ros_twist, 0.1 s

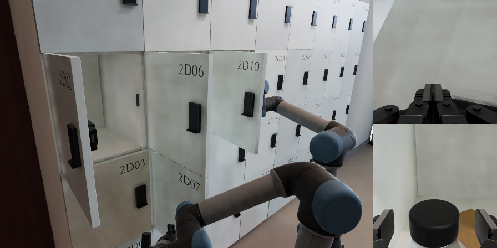R 656 -114 636, 97 14 -21, 14 -99 0, 68. L 286 497 203, 60 -67 -43, 29 -32 90, 1. Camera -333 959 888, 73 -62 -30, -65 -76 0

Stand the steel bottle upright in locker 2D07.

right_twist: {linear: {x: 0.021, y: 0.006, z: -0.001}, angular: {x: 0.00, y: 0.00, z: 0.00}}
right_gripper: {position: 0.028}
left_twist: {linear: {x: 0.000, y: 0.000, z: 0.000}, angular: {x: 0.00, y: 0.00, z: 0.00}}
left_gripper: {position: 0.000}
